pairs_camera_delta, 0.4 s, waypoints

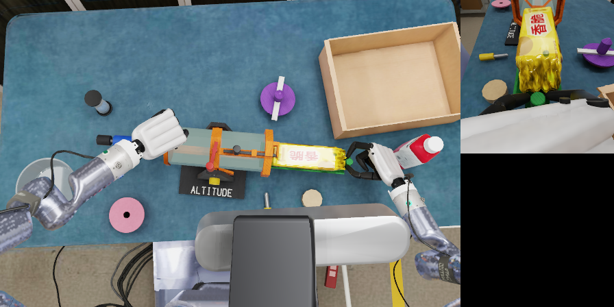R 302 22 1023, -87 0 49, 8 -98 16, 16, tips -30 85 142, -32 116 143, -39 82 102, -49 85 83, -67 89 77. L -148 -37 919, 0 16 99, 91 -41 7, 22, tips 38 82 140, 43 120 138, 48 81 97, 58 84 76, 74 85 68. Camera 1124, 0 -17 -99

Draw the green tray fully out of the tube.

R: position x=+3 y=+0 z=+2 rotation rx=-0.6 ry=+0.4 rz=+0.3 grip=+22 thumb thumb_x=-1 thumb_y=-5 thumb_z=+3 index index_x=-1 index_y=+7 index_z=+2 | L: position x=+0 y=+0 z=+0 grip=-13 index index_x=+0 index_y=+0 index_z=+0
